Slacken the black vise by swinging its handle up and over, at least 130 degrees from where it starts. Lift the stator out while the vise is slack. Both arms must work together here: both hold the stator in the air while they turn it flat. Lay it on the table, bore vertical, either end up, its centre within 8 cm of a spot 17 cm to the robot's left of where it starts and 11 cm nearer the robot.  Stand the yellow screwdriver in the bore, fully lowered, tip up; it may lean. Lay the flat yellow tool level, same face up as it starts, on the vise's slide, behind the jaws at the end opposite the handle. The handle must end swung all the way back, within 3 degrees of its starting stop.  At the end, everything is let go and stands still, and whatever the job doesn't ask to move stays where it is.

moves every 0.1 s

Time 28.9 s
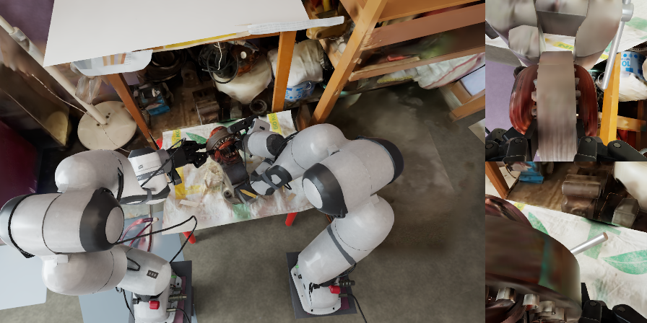C560 R488762424462575554585506552043e556643323 L465750409580534549445509583037e411640297

R501497502499502501460 L503502499499501500462
R501497502499502501460 L503502499499501500462
R501497502 L503502499499501500462
R501497502 L503502499
R501497502 L503502499
R501497502 L503502499
R501497502 L503502499
R501497502 L503502499
R501497502 L503502499
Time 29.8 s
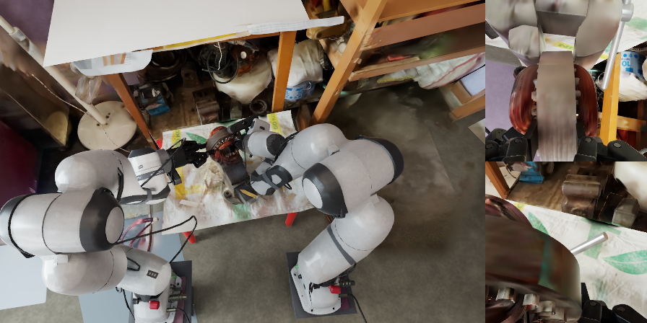C560 R488762424461575554585506552043e556643323 L465750409580534549445509583037e411640297

R501497502 L503502499
R500497502 L503502499
R500498502 L503502499
R500497502 L503502499
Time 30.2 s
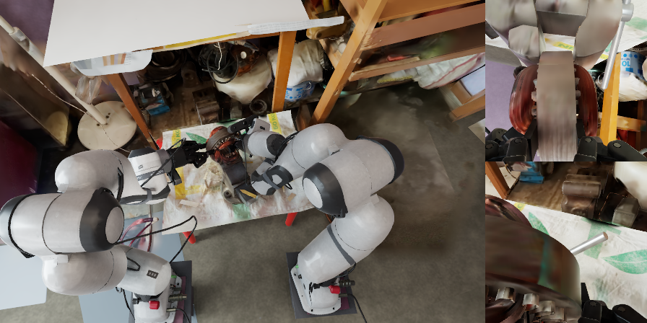C560 R489762424461575554585506552043e556643323 L465750409580534549445509583037e411640297

R500497502 L503502499
R500497502 L503502499
R500497502 L503502499
R500497502 L503502499
R500497502 L503502499
R500497502 L503502499
R500497502 L503502499
R498489505504501503490 L503492501507501502490
R495480508507500505490 L504482503514500504490
R492469512510500508490 L506473505517500505490
R489459516512499510490 L508463507519500505490
